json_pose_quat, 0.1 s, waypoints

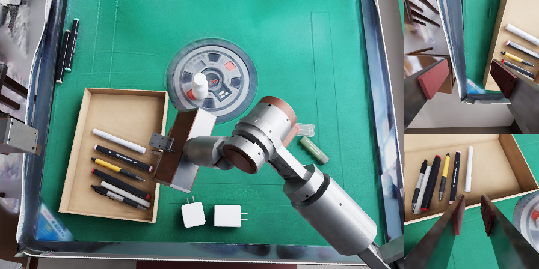R 487 142 77, 19 54 -82, 95 -31 2, 21. L 467 423 131, 0 0 -100, 0 -100 0, 60. Camera 350 26 763, 24 3 -97, 2 -100 -2
{"right": {"position": [0.487, 0.142, 0.077], "rotation": [0.170, -0.770, -0.562, -0.250], "gripper": 0.021}, "left": {"position": [0.467, 0.423, 0.131], "rotation": [0.000, -1.000, 0.001, 0.001], "gripper": 0.060}}

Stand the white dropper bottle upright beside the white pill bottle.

{"right": {"position": [0.482, 0.080, 0.086], "rotation": [0.088, -0.775, -0.605, -0.158], "gripper": 0.031}, "left": {"position": [0.467, 0.424, 0.130], "rotation": [0.003, -1.000, 0.002, -0.005]}}
